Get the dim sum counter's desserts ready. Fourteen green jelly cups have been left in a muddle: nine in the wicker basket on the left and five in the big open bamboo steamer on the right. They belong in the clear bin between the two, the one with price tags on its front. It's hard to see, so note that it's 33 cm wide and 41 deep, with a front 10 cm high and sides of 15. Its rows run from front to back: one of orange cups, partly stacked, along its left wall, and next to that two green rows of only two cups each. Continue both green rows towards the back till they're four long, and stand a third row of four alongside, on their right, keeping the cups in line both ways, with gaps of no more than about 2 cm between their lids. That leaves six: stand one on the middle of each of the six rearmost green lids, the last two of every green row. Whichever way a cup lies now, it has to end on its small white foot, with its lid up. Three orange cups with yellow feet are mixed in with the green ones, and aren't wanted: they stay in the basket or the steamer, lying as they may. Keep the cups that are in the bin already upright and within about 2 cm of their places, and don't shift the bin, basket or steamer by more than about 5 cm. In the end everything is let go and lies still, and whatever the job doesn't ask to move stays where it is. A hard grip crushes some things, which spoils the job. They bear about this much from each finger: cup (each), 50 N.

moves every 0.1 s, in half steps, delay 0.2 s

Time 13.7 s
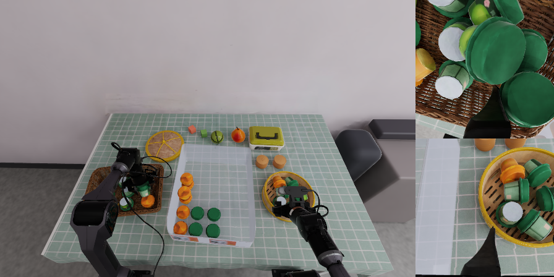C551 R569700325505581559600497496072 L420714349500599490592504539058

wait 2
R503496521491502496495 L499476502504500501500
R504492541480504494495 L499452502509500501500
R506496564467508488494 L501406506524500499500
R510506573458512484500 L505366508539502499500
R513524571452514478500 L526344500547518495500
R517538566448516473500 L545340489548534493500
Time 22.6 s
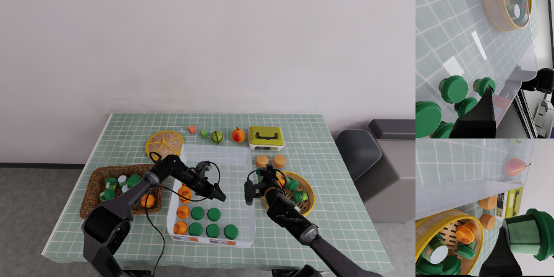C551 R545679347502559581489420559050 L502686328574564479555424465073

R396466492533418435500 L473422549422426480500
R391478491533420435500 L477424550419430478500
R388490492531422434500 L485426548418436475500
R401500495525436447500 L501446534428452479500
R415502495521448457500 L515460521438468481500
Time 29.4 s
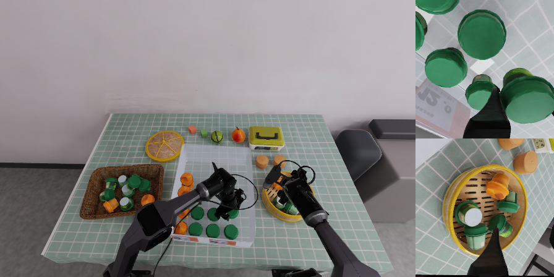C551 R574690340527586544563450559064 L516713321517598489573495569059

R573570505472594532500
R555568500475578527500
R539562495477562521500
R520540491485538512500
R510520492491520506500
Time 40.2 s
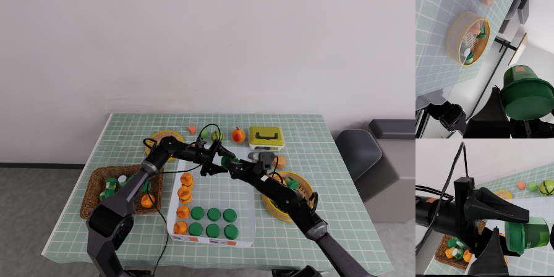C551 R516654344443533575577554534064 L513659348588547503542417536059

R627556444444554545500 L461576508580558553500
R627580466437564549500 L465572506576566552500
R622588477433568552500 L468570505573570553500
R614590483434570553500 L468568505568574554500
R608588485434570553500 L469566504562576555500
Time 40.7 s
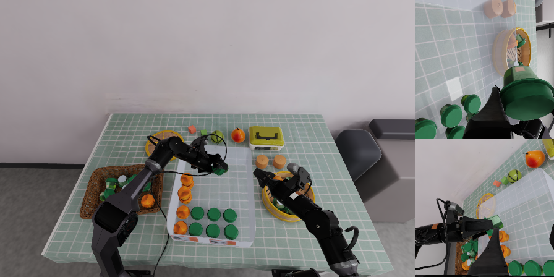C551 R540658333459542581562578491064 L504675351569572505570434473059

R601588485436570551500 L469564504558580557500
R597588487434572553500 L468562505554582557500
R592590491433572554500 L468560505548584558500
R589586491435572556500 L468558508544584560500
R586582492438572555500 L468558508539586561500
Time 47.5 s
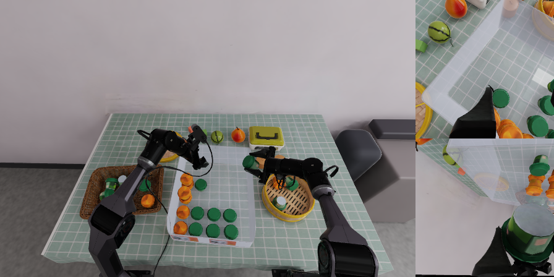C551 R528670357425546547464532412058 L487668362550583527553495416073

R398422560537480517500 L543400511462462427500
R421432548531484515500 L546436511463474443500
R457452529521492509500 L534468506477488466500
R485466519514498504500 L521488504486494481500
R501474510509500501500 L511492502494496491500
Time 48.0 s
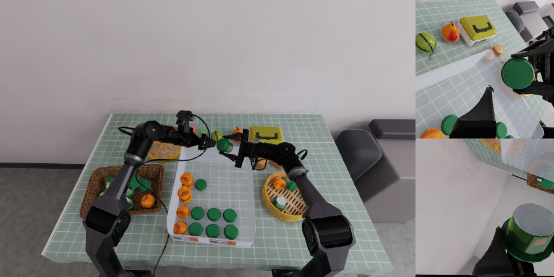C551 R505659368413527542474547416058 L494649365575560529563449441073

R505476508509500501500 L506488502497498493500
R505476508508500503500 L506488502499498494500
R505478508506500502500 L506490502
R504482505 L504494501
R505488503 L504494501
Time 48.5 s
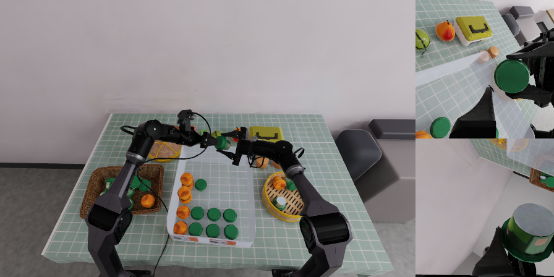C551 R504657370413525542474549417058 L496648366577558528562445444073

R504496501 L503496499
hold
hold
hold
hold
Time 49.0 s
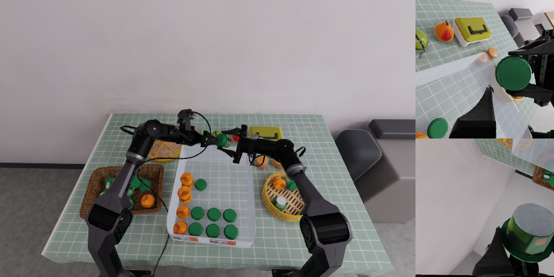C551 R504655371413524543474551418058 L496648366577557528562444445073

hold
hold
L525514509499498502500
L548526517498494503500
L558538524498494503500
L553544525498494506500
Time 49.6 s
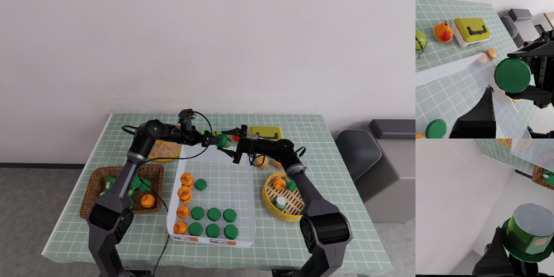C551 R504655370413524542474551418058 L498648366577556529562443445073

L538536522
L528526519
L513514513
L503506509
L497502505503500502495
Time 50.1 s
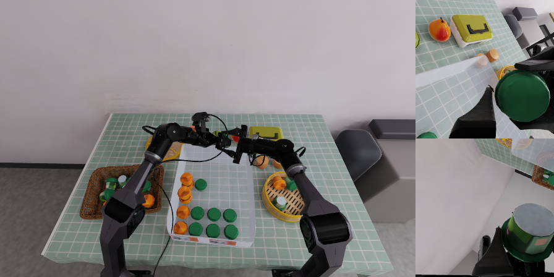C551 R504655370413524542474551418058 L508655370576558529564443448073

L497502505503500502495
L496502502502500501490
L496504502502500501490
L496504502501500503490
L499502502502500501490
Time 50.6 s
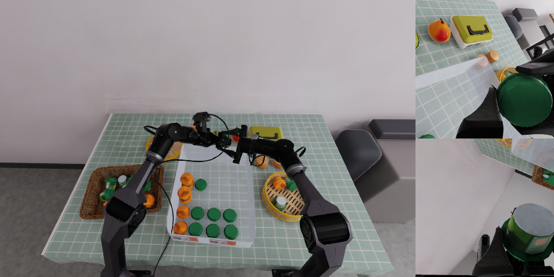C551 R504655370413524542474551418058 L509655370576558530564443448064

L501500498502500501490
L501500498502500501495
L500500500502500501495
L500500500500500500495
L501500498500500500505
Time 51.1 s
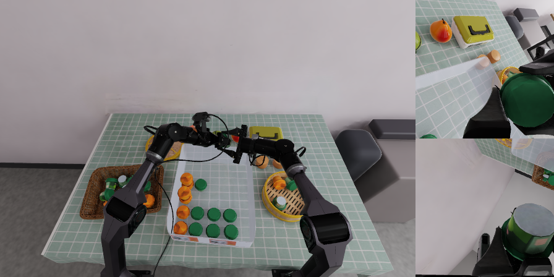C551 R504655370413524542474551418058 L508656371575558530564444448059

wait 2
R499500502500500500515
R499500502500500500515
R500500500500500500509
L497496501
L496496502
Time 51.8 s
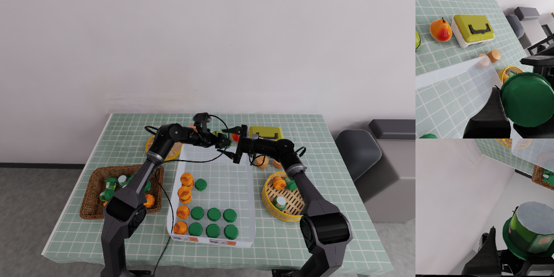C551 R504655370413524542474551418072 L509657370575559530565444448059

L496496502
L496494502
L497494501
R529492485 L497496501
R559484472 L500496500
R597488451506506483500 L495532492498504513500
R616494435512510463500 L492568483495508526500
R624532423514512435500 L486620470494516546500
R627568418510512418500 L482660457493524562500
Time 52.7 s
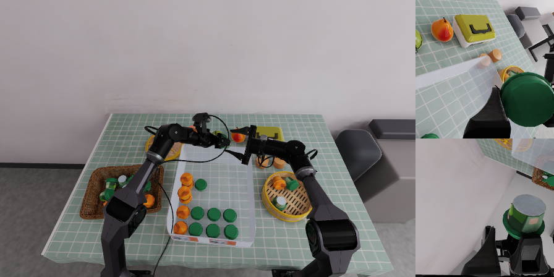C551 R514653367415526545473553419072 L508658371574560530566445448059

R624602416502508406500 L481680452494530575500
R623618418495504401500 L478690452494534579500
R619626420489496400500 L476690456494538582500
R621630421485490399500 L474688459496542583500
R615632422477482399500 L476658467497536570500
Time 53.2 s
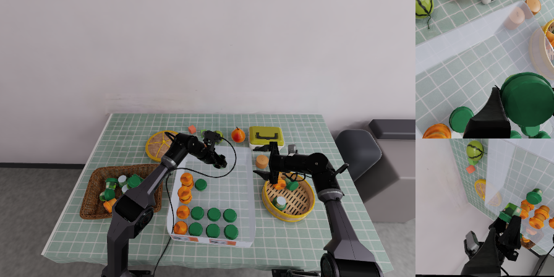C551 R538666351443565551504564423072 L505687363547586519573474437059

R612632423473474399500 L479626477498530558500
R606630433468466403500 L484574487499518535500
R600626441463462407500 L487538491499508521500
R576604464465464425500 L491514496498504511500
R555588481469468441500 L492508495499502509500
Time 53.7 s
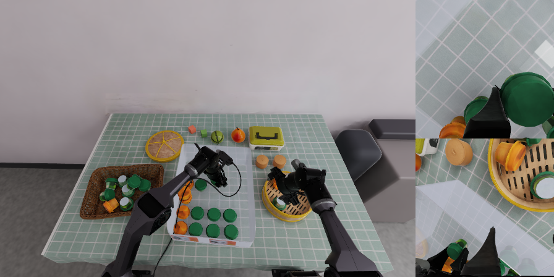C551 R559692336491595531552531421072 L502712358515598511563499422059

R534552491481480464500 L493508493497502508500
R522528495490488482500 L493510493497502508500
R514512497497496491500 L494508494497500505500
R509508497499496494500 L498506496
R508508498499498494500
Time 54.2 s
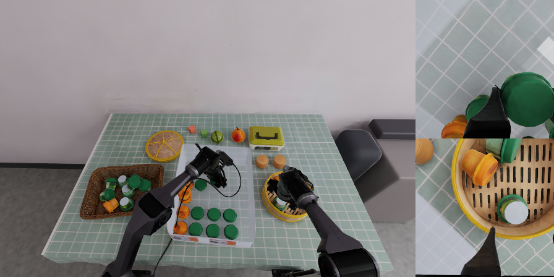C551 R567704332515597517569502428072 L501713358513599511562500422059

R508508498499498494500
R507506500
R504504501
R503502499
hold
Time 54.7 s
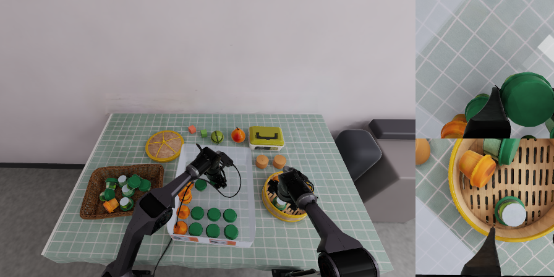C551 R568705332517597517570500429072 L501713358512599510562501421059

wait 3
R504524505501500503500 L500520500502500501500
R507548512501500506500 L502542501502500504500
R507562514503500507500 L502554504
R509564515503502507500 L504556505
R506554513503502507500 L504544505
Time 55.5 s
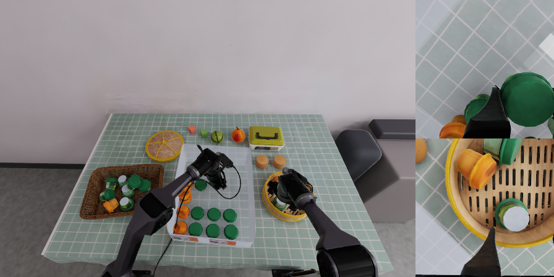C551 R569710333517597517570500429072 L501716357510599510562502421059

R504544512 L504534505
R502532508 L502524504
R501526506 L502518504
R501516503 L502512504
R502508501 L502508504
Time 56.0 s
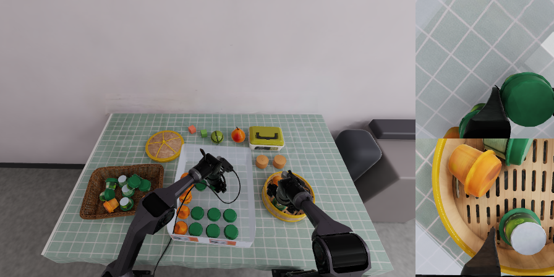C551 R570720335515597518570503429072 L501724357510599510561502421059

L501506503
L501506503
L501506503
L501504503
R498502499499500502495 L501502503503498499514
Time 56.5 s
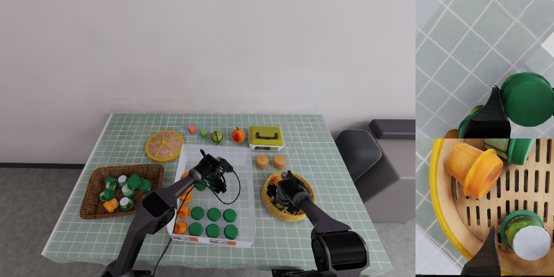C551 R571721335515597518570503429072 L501725357510599510562502421059

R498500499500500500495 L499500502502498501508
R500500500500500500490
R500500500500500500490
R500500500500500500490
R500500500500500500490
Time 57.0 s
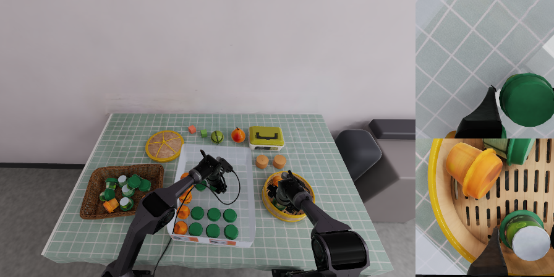C551 R571721335514597518570503429062 L501725358510599512562503422067

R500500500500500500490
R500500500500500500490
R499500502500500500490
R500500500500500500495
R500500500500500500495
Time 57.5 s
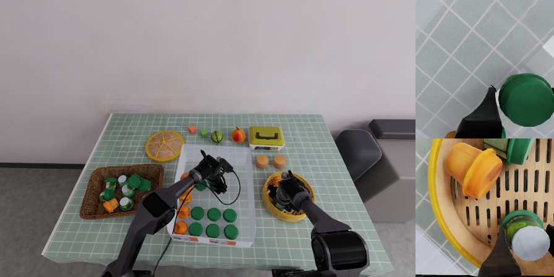C551 R571721335514597518570503429051 L501725358510599512562503422067

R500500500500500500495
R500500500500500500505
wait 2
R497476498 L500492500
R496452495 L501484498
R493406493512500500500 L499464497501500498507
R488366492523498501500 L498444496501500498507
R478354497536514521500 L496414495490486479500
